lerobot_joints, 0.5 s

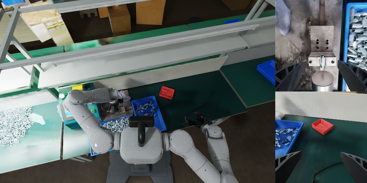R joints 5 50 -30 -121 51 8 34, 262 -407 221, 76 33 -56, 39 -92 -1, 80. L joints 158 48 -124 -103 -64 41 -25, 376 230 114, 0 0 -100, -96 -26 0, 71. Camera -166 8 1314, 52 2 -85, 1 -100 -1
{"right_j1.pos": 4.8, "right_j2.pos": 50.0, "right_j3.pos": -30.2, "right_j4.pos": -121.1, "right_j5.pos": 51.0, "right_j6.pos": 7.6, "right_j7.pos": 34.3, "right_grip.pos": 100, "left_j1.pos": 157.9, "left_j2.pos": 48.1, "left_j3.pos": -123.8, "left_j4.pos": -102.9, "left_j5.pos": -64.2, "left_j6.pos": 40.9, "left_j7.pos": -25.0, "left_grip.pos": 88}

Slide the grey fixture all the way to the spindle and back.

{"right_j1.pos": 4.8, "right_j2.pos": 50.0, "right_j3.pos": -30.2, "right_j4.pos": -121.1, "right_j5.pos": 51.0, "right_j6.pos": 7.6, "right_j7.pos": 34.3, "right_grip.pos": 100, "left_j1.pos": 159.7, "left_j2.pos": 50.7, "left_j3.pos": -121.3, "left_j4.pos": -101.1, "left_j5.pos": -66.9, "left_j6.pos": 37.6, "left_j7.pos": -22.0, "left_grip.pos": 62}
